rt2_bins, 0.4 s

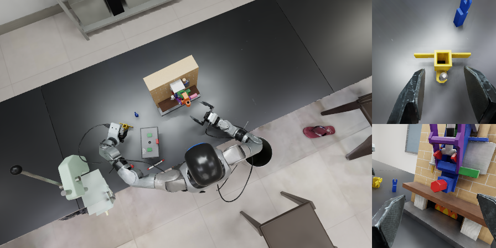R 287 -98 122, 75 61 24, 58 -79 20, 82. L 364 296 54, 53 -48 -70, -67 -74 0, 41. Camera 17 69 1189, 20 -8 -98, -41 -91 -1

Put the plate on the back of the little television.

0 128 128 128 128 128 128 2 131 125 122 126 129 127 126
